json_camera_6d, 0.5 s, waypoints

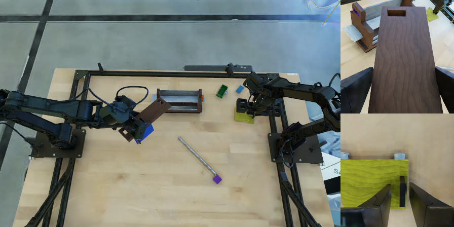R 377 5 1098, 2 40 92, 99 11 -6, 20. L -105 22 922, 68 0 73, 64 48 -60, 70. Camera 1023, 0 -42 -91
{"right": {"position": [0.377, 0.005, 1.098], "rotation": [0.126, -0.910, 0.394, 0.992, 0.109, -0.064], "gripper": 0.020}, "left": {"position": [-0.105, 0.022, 0.922], "rotation": [0.350, -0.876, -0.331, 0.639, 0.482, -0.599], "gripper": 0.070}}

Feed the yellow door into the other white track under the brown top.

{"right": {"position": [0.377, 0.005, 1.099], "rotation": [0.131, -0.910, 0.393, 0.991, 0.114, -0.065], "gripper": 0.000}, "left": {"position": [-0.106, 0.022, 0.922], "rotation": [0.347, -0.879, -0.327, 0.642, 0.477, -0.600], "gripper": 0.056}}
